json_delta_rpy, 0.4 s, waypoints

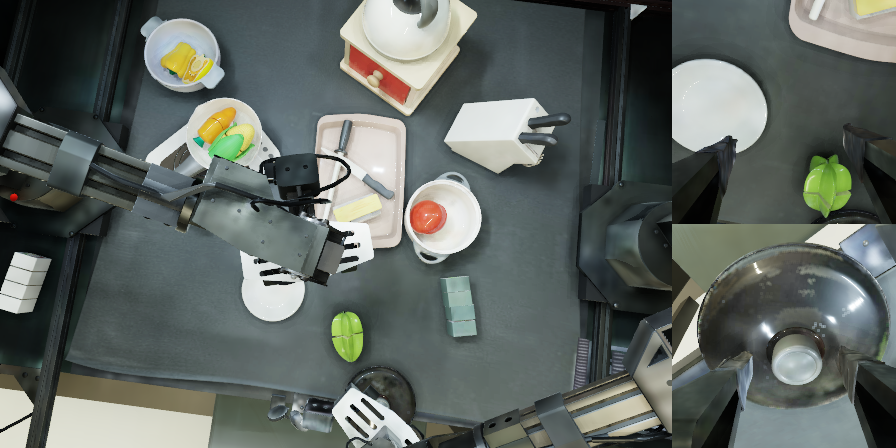R -295 -90 32, 1 -1 -100, 58 81 0, 44. L -91 44 114, 1 4 -100, 29 -96 -4, 58. Camera -109 7 709, 12 1 -99, 13 -99 0

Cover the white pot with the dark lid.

{"right": {"position": {"x": -0.2, "y": 0.7, "z": 0.1}, "rotation": {"roll": 0.0, "pitch": 0.0, "yaw": 0.1}, "grip": 0.75}, "left": {"position": {"x": -55.3, "y": -43.8, "z": -3.6}, "rotation": {"roll": -1.4, "pitch": 0.3, "yaw": 11.1}, "grip": 1.00}}
